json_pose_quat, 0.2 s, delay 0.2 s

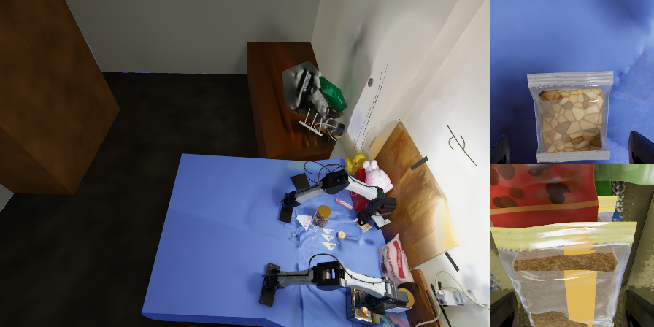R 446 -210 65, 0 -18 -98, 100 7 -2, 72. L 459 262 54, 13 -12 -98, -70 -71 0, 80. Camera -34 -550 1382, -19 59 -78, 95 30 0
{"right": {"position": [0.446, -0.210, 0.065], "rotation": [0.060, 0.678, 0.730, -0.068], "gripper": 0.072}, "left": {"position": [0.459, 0.262, 0.054], "rotation": [0.033, 0.921, -0.379, 0.083], "gripper": 0.080}}

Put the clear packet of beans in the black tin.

{"left": {"position": [0.458, 0.262, 0.024], "rotation": [0.040, 0.926, -0.369, 0.069], "gripper": 0.081}}
